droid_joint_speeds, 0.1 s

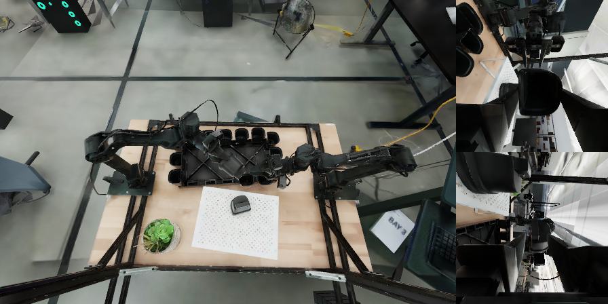R joints -1 67 37 26 -11 -93, -18 -69 285, -17 98 -8, -6 7 100, 36. L joints 24 88 53 29 59 -79, 16 31 298, -60 -80 -4, -11 3 99, 61. Camera -257 21 941, 43 1 -90, 2 -100 0

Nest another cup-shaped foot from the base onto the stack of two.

[0.05, 0.01, -0.01, -0.03, 0.15, 0.10, 0.55, 0.01, -0.03, -0.02, -0.22, 0.00, 0.19, 0.42]
